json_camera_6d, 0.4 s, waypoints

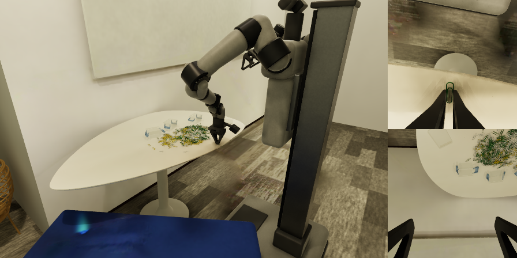R 286 -334 1299, -45 64 63, -59 31 -74, 90. L 122 66 1240, 0 93 37, -51 32 -80, 7. Camera 540, 0 -93 -38
{"right": {"position": [0.286, -0.334, 1.299], "rotation": [0.669, 0.706, -0.234, -0.591, 0.314, -0.743], "gripper": 0.090}, "left": {"position": [0.122, 0.066, 1.240], "rotation": [0.858, 0.192, -0.477, -0.514, 0.320, -0.796], "gripper": 0.007}}

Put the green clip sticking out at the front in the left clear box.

{"right": {"position": [0.286, -0.334, 1.299], "rotation": [0.669, 0.706, -0.234, -0.591, 0.314, -0.743], "gripper": 0.090}, "left": {"position": [0.124, 0.051, 1.234], "rotation": [0.860, 0.188, -0.474, -0.510, 0.323, -0.797], "gripper": 0.006}}
